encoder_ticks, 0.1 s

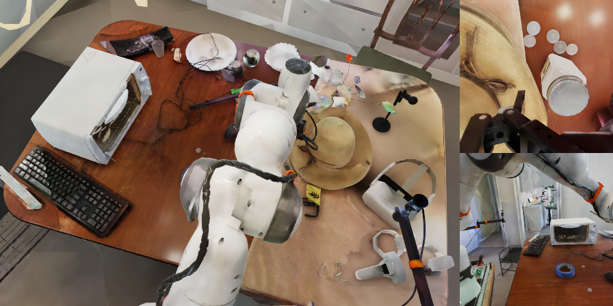R joints -25 41 3 -88 -3 130 9, 655 -282 106, 0 -1 -100, 51 86 0, 84. Camera 49 -91 1114, 46 -1 -89, -1 -100 0
1758,2513,2079,1049,2016,3531,2145,84

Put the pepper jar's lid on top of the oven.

1759,2508,2079,1045,2016,3530,2147,84
